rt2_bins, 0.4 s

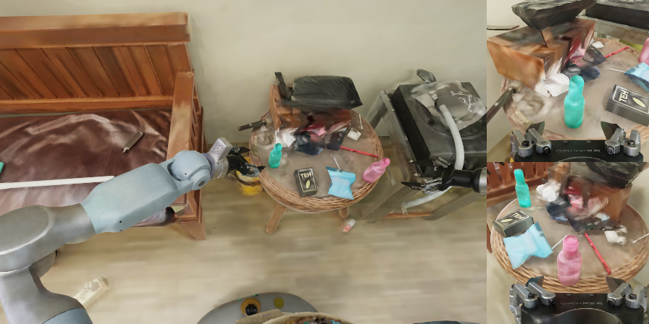R 396 -588 142, 59 49 -65, 64 -77 1, 90. L 559 -122 141, 33 -69 -64, -91 -42 -1, 81. Camera 120 27 939, 48 -11 -87, -23 -97 0

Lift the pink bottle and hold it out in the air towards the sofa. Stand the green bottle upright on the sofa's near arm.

0 158 158 100 128 128 128 35 143 83 100 128 128 127 57
